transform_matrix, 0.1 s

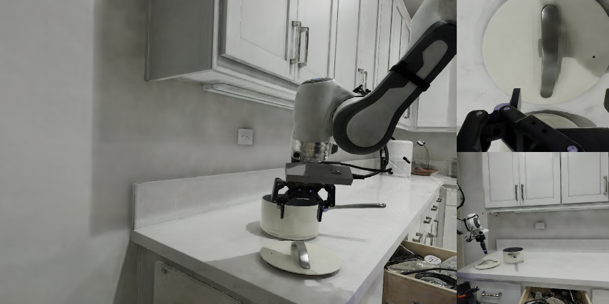R 349 323 112, 27 -5 -96, 22 97 1, 87. Camera -324 608 308, 99 -14 -5, -14 -99 4
matrix: -0.938 0.223 0.266 0.349 0.216 0.975 -0.055 0.323 -0.272 0.006 -0.962 0.112; gripper: 0.087

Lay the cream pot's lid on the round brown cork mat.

matrix: -0.942 0.206 0.266 0.341 0.198 0.978 -0.056 0.317 -0.272 0.000 -0.962 0.143
